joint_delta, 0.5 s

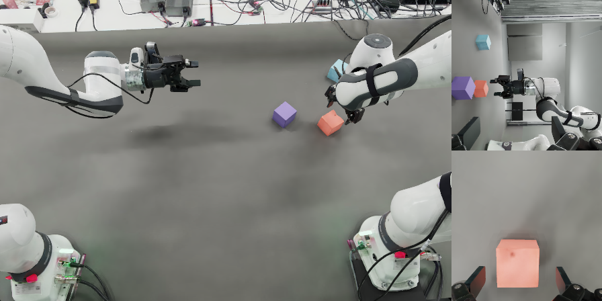R joints -2 6 10 -148 -5 152 73, 431 -454 83, -2 -2 -100, -86 -52 3, 85. L joints 13 37 -43 -116 -98 122 63, 505 31 257, 0 -100 0, 0 0 100, 85. Camera -161 -17 1033, 45 -2 -89, -6 -100 0

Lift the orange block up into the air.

R505491501495531509489500
